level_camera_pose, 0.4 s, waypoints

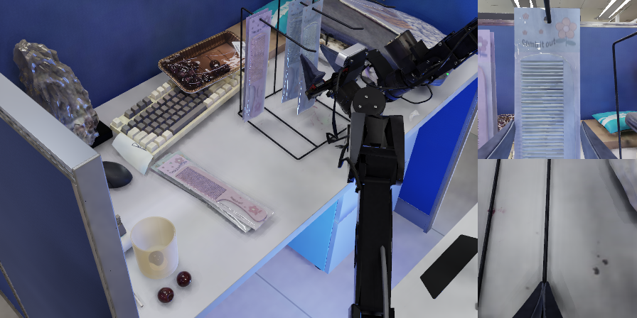R 310 831 1057, -50 78 37, 75 17 64, 4. L 164 662 1009, -59 -40 70, 76 3 65, 61. Camera 843, 0 70 72, 100 0 0
R577708514450578537575517564004 L541665502441460570576503565061

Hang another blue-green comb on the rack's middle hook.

R577708514451578538575517564000 L539665506442460571577502564047
